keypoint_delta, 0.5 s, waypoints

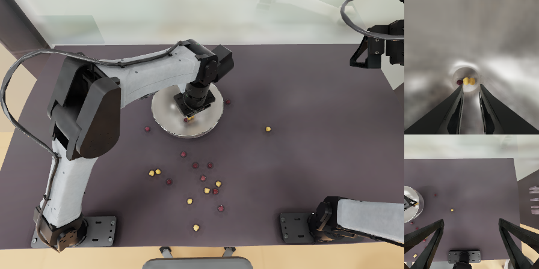R 349 306 318, -1 88 47, 100 0 2, 98. L -26 574 371, -13 98 15, 84 2 54, 29. Camera 617, 1 89 45, 100 -1 0

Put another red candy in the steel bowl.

R500500500500500500500500500 L361396482533500491569508447
